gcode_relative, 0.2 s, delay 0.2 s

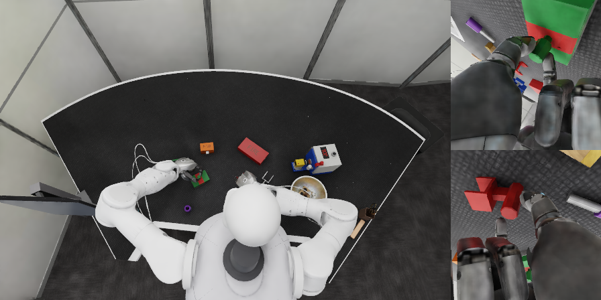R 379 -25 49, 31 -9 -95, -77 -60 -19, 36, tips -54 -74 197, -51 -120 197, -28 -79 95, -8 -80 88, 11 -86 81. L 395 219 55, -28 -45 -85, 94 -29 -17, 16, tips -46 87 188, -46 113 190, -26 85 90, -5 87 85, 13 92 75. Camera 33 53 1293, 40 2 -92, 6 -100 0

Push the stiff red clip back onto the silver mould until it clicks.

T1 G91 G1 X-0.2 Y0.5 Z-0.3 A0.0 B0.0 C0.0 S6.9
T1 M100 (thumb) 4.6 -8.9 -3.0
T1 M100 (index) 3.6 10.4 -3.0
T2 G91 G1 X0.0 Y0.0 Z0.0 A0.0 B0.0 C0.0 S0.0
